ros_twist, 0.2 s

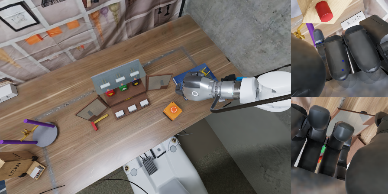R 482 -262 253, 65 -36 -67, -48 -88 -1, 42, tips -53 -133 240, -50 -187 240, -11 -127 172, 11 -127 167, 23 -134 139. L 497 569 226, 21 6 -98, 96 19 21, 51, tips -78 135 221, -77 198 222, -32 148 128, -13 151 125, 2 166 111. Camera 351 12 776, 29 -16 -94, -47 -88 0

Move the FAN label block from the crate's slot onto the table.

right_twist: {linear: {x: 0.000, y: 0.000, z: 0.000}, angular: {x: 0.00, y: 0.00, z: 0.00}}
right_gripper: {position: 0.044}
right_thumb: {thumb_x: 0.000, thumb_y: 0.000, thumb_z: 0.000}
right_index: {index_x: 0.000, index_y: 0.000, index_z: 0.000}
right_middle: {middle_x: 0.000, middle_y: 0.000, middle_z: 0.000}
right_ring: {ring_x: 0.000, ring_y: 0.000, ring_z: 0.000}
right_little: {little_x: 0.000, little_y: 0.000, little_z: 0.000}
left_twist: {linear: {x: -0.030, y: -0.028, z: -0.038}, angular: {x: 0.52, y: -0.10, z: -0.49}}
left_gripper: {position: 0.054}
left_thumb: {thumb_x: 0.000, thumb_y: 0.000, thumb_z: 0.000}
left_index: {index_x: 0.000, index_y: 0.000, index_z: 0.000}
left_middle: {middle_x: 0.000, middle_y: 0.000, middle_z: 0.000}
left_ring: {ring_x: 0.000, ring_y: 0.000, ring_z: 0.000}
left_little: {little_x: 0.000, little_y: 0.000, little_z: 0.000}
